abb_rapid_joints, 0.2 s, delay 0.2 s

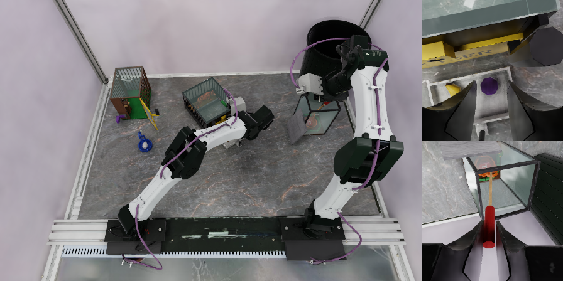R joints -9 103 112 -83 -13 -99, 379 -364 259, 32 19 -93, 94 0 33, 14. L joints -53 147 124 -49 -47 -67, 413 -65 32, 71 27 -65, 38 -93 2, 36. Camera -176 1 949, 50 4 -86, 0 -100 -4
T_ROB_R: MoveAbsJ [-9.3,102.7,111.9,-82.6,-13.0,-98.9], vmax, fine, tool0;
T_ROB_R: g_MoveTo 13.7;
T_ROB_L: MoveAbsJ [-52.6,146.8,124.2,-48.8,-47.0,-67.0], vmax, fine, tool0;
T_ROB_L: g_MoveTo 35.8;

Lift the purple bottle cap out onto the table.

T_ROB_R: MoveAbsJ [-8.9,101.0,111.1,-82.1,-12.8,-98.7], vmax, fine, tool0;
T_ROB_R: g_MoveTo 0.0;
T_ROB_L: MoveAbsJ [-52.2,147.6,123.5,-48.8,-47.3,-66.9], vmax, fine, tool0;
T_ROB_L: g_MoveTo 0.0;
